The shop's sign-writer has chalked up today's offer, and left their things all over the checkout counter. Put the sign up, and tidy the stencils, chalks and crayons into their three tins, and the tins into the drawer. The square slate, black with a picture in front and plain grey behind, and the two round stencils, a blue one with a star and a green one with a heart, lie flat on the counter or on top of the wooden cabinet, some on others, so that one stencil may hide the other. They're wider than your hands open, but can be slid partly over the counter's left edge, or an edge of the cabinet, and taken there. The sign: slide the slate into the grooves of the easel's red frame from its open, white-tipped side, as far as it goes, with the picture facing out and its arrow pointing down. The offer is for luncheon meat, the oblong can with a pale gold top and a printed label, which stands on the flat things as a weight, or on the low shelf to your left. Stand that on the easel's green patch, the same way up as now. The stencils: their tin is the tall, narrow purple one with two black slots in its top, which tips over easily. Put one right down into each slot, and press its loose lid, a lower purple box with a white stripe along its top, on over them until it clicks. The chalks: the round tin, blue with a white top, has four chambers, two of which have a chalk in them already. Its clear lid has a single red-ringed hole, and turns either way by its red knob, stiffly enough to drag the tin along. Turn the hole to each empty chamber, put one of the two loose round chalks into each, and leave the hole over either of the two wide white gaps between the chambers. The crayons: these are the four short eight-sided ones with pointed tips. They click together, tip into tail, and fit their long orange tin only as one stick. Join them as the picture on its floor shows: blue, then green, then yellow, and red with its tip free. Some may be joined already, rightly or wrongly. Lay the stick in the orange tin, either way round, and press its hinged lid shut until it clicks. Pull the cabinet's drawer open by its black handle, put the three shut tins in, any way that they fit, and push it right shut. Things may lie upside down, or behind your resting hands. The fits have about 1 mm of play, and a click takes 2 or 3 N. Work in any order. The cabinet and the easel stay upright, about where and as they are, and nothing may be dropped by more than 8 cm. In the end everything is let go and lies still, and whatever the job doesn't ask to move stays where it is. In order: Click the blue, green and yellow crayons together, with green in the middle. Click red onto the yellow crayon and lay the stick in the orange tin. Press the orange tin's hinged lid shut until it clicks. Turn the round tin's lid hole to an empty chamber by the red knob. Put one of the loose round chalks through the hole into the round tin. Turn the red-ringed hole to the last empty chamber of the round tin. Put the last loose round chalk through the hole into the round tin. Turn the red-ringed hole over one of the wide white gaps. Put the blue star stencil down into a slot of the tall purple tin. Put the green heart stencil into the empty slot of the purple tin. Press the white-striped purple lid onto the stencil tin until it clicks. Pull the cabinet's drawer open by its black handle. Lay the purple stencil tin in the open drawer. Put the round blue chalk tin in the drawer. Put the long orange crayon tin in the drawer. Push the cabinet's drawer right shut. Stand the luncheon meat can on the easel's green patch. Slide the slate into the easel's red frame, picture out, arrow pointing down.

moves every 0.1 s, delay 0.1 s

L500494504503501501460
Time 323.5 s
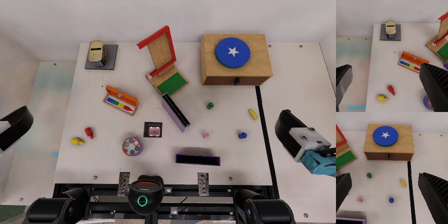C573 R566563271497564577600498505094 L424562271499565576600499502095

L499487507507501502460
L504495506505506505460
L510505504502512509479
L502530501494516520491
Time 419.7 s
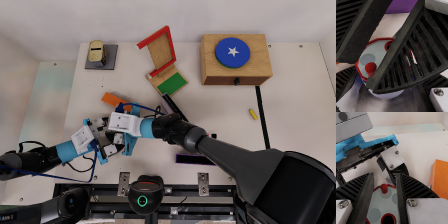C573 R450625273413549507507500600029 L459638275574550546553501415064

R511488498 L497507497498500502490
R515482497 L498507497498500502490
R517480496 L498506497498500502490
R514488497 L498506497498500502490
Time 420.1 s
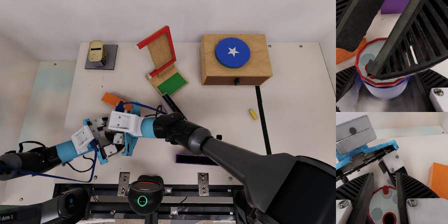C573 R452620273412548507507500600029 L459638275574550546553501415064

R510497497 L498507497498500502490
R507502497 L498507497498500502490
R507504497 L498506497498500502490
R506503497 L498506497498500502490
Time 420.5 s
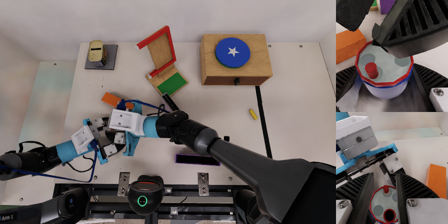C573 R453618272412548506507500600029 L459638275574550546553501415064

R506503497 L498506497498500502490
R504502498 L498507497498500502490
R503501499 L498506497498500502490
L498506497498500502490
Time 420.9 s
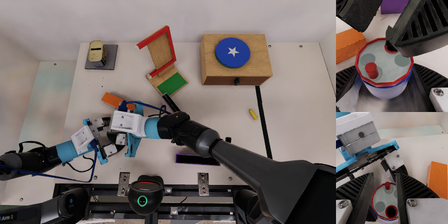C573 R454619272413549506507500600029 L459638275574550546553501415064

L498507497498500502490
L498507497498500502490
L498506497498500502490
R517493499499508498514 L498506497498500502490
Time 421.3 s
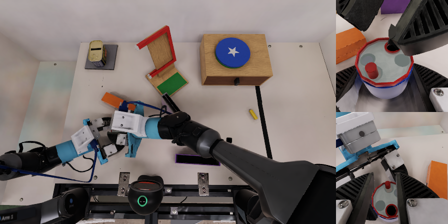C573 R454619272413549506507500600029 L459638275574550546553501415064

R534485498497516496514 L498506497498500502490
R555479496495527496508 L498506497498500502490
R566475495494535497500 L498507497498500502490
R574478493493538499500 L498507497498500502490
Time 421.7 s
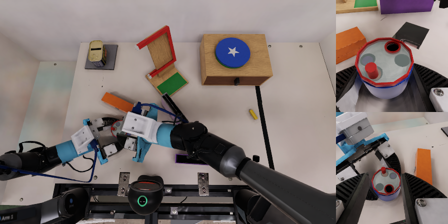C573 R470612271419553526531501595043 L459638275574550546553501415064

R578480493492539501500 L498506497498500502490
R580486493490539504500 L498506497498500502490
R581490492489539506500 L498506497498500502490
R582498493488538508500 L497507497498500502490
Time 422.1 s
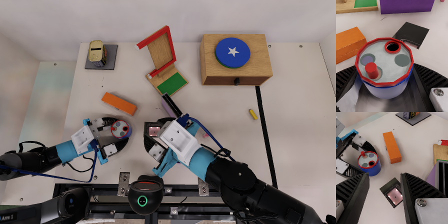C573 R493606269433554551565509576043 L459638275574550546553501415064

R583504493488537507500 L497506497498500502490
R580520493487535504500 L498506497498500502490
R576532492486533499500 L498506497498500502490
R562544494487526490500 L498506497498500502490
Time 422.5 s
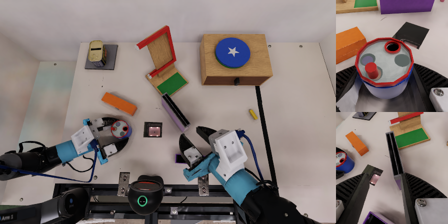C573 R522608267457559568590522538043 L459638275574550546553501415064

R548549494487519483500 L498507497498500502490
R531545495489511480500 L498507497498500502490
R521541495491506479500 L498506497498500502490
R512527497494503485500 L498506497498500502490
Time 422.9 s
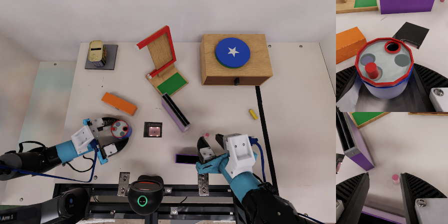C573 R534622266479573566597509521043 L459638275574550546553501415064

R506514499497502492500 L498506497498500502490
R503506499499501496500 L498507497498500502490
R502504500 L498507497498500502490
R502503500 L498506497498500502490
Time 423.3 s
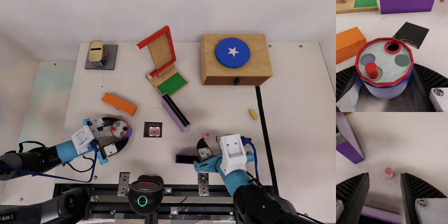C573 R535625265484575564598504520043 L459638275574550546553501415064

R502503500 L498506497498500502490
R502502500 L498506497498500502490
L498506497498500502490
L498506497498500502490
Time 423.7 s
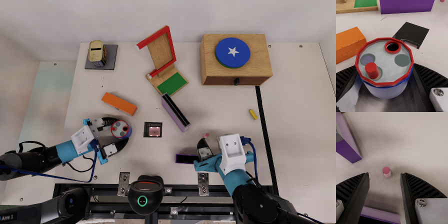C573 R536626266486575564598502519043 L459638275574550546553501415064

L498506497498500502490
L498507497498500502490
R499506503 L498506497498500502490
R498513507 L498506497498500502490
R496518509 L498506497498500502490
R494519510 L498506497498500502490
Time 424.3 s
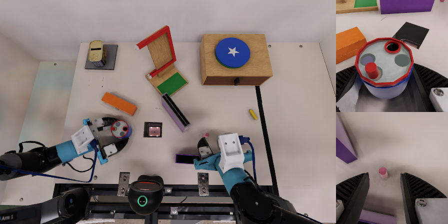C573 R537629267488575565598500518043 L459638275574550546553501415064

R494518510 L498506497498500502490
R495518511500499501500 L497506497498500502490
R495512507 L497507497498500502490
R495506503 L498507497498500502490
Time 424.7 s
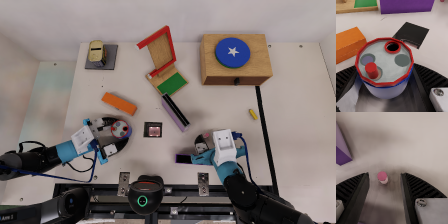C573 R536636270488576564598499519043 L459638275574550546553501415064

R497502501 L498506497498500502490
L498506497498500502490
L498506497498500502490
L498506497498500502490
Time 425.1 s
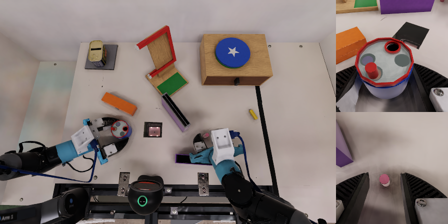C573 R535636271487575564598500520043 L459638275574550546553501415064

L498506497498500502490
L498507497498500502490
R500500500500500500463 L498507497498500502490
R500500500500500500463 L498506497498500502490
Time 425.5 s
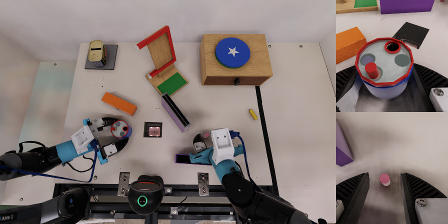C573 R535636271487576564598500520036 L459638275574550546553501415064

R500500500500500500476 L498506497498500502490
R500500500500500500494 L498506497498500502490
R500500500500500500494 L498506497498500502490
R500500500500500500494 L498506497498500502490
L498507497498500502490
L498506497498500502490
L498506497498500502490
L498506497498500502490
L498507497498500502490
L498506497498500502490
L498506497498500502490
L498507497498500502490
R500489500 L498506497498500502490
R500479499 L498506497498500502490
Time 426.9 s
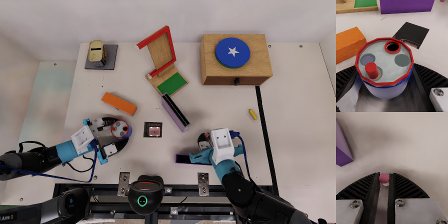C573 R535636270487576564598500520012 L459638275574550546553501415064

R504468508503505505490 L498506497498500502490
R509463518506510510490 L498507497498500502490
R507451530509514514490 L497506497498500502490
R503440539512516516490 L498506497498500502490
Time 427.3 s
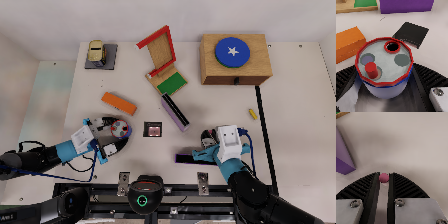C573 R537628273487573567599505514012 L459638275574550546553501415064

R482435540510509513490 L498506497498500502490
R466436538508502510490 L498507497498500502490
R447448530504493503490 L498506497498500502490
R435460523500488498490 L498506497498500502490
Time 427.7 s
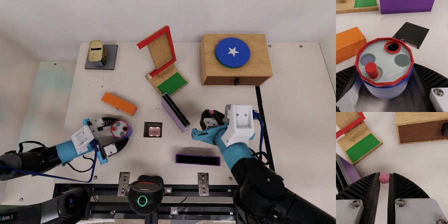C573 R528606288483563575598519507012 L459638275574550546553501415064

R427475512496483493490 L498507497498500502490
R421484504494479491490 L498506497498500502490
R419494493492475489490 L498506497498500502490
R418500486490472488490 L498507497498500502490
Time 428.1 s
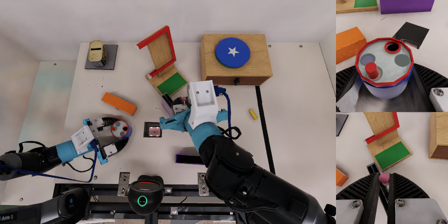C573 R507601291476568569597511523012 L459638275574550546553501415064

R421506476490469487490 L498506497498500502490
R423510470490467488490 L498506497498500502490
R430513465490468490490 L498507497498500502490
R436513464491470492490 L498506497498500502490
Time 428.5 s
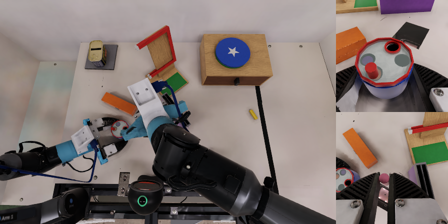C573 R482605284467580551585501553012 L459638275574550546553501415064

R449513466493476494490 L498506497498500502490
R459512469495480496490 L498506497498500502490
R471513482497488498490 L497506497498500502490
R479513494498494500490 L497507497498500502490
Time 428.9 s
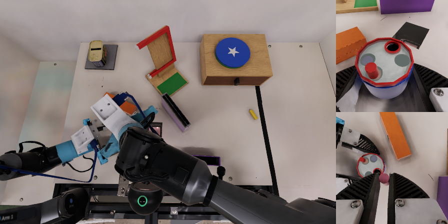C573 R467613273464587534568499574012 L459638275574550546553501415064

R482513503499497502490 L498506497498500502490
R481513506500498504490 L499506497498500502490
R483505505501499505490 L498507497498500502490
R487497503501499505490 L498506497498500502490
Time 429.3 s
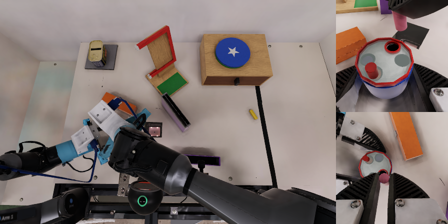C573 R464621274465588532566499575012 L459638275574550546553501415064

R491492501501499504490 L498506497498500502490
R493491501501499504490 L498506497498500502490
R493491501500500503490 L498506497498500502490
R493491500501500503490 L498506497498500502490
R494492500500500503490 L498506497498500502490
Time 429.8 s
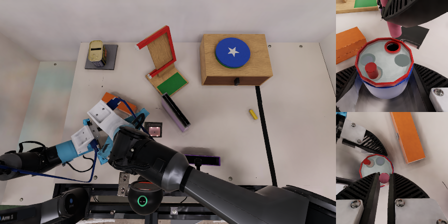C573 R463620274464588532566499575012 L459638275574550546553501415064

R496495499 L498506497498500502490
R497496499 L498506497498500502490
R498496500 L497506497498500502490
R499497500 L497507497498500502490
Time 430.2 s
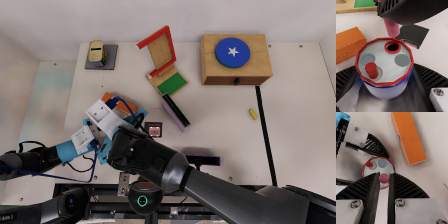C573 R462619274463587532566501575012 L459638275574550546553501415064

R499498500 L498506497498500502490
L499506497498500502490
L498506497498500502490
R500502500 L498506497498500502490
R500505499 L498506497498500502490
R501506499 L498506497498500502490
R502509498499500498490 L498507497498500502490
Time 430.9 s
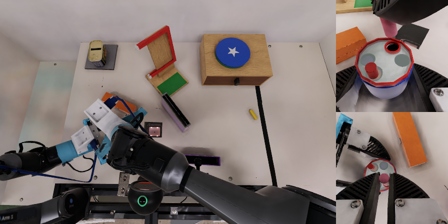C573 R461619274461586532566501575012 L459638275574550546553501415064

R503513498498500497490 L498506497498500502490
R504513498498501497490 L498506497498500502490
R504512498498501497490 L497507497498500502490
R504511498498501497490 L497507497498500502490
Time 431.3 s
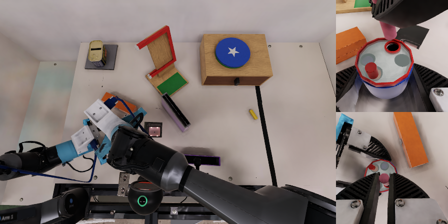C573 R460619274461586532565502576012 L459638275574550546553501415064

R504510498498500498490 L498506497498500502490
R504510498498500498490 L498506497498500502490
R504510499 L498506497498500502490
R504509499 L498506497498500502490
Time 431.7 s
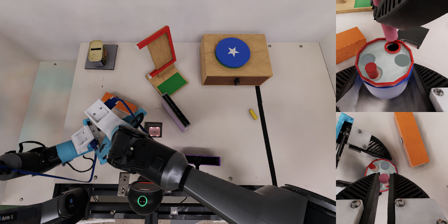C573 R461620274461587531566502576012 L459638275574550546553501415064

R503507500 L498507497498500502490
R502504500 L498506497498500502490
L498506497498500502490
L498506497498500502490
